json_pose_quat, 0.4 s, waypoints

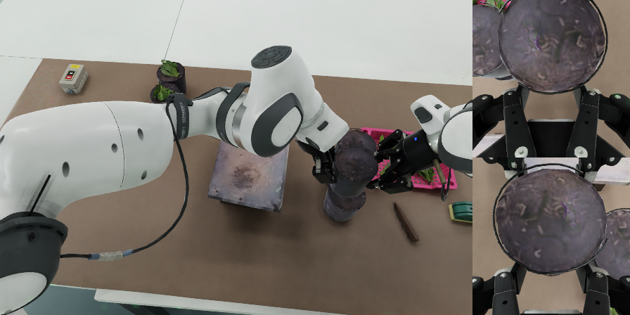R 403 -256 203, 5 48 -88, 100 -9 1, 57. L 410 -173 199, -6 -48 -88, -100 10 1, 56. Camera -10 5 864, 54 6 -84, 9 -100 -1
{"right": {"position": [0.403, -0.256, 0.203], "rotation": [0.165, -0.715, -0.653, -0.187], "gripper": 0.057}, "left": {"position": [0.410, -0.173, 0.199], "rotation": [0.189, 0.651, -0.717, 0.163], "gripper": 0.056}}

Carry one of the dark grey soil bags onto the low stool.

{"right": {"position": [0.400, -0.174, 0.224], "rotation": [0.172, -0.713, -0.652, -0.192], "gripper": 0.056}, "left": {"position": [0.405, -0.130, 0.220], "rotation": [0.191, 0.652, -0.713, 0.173]}}
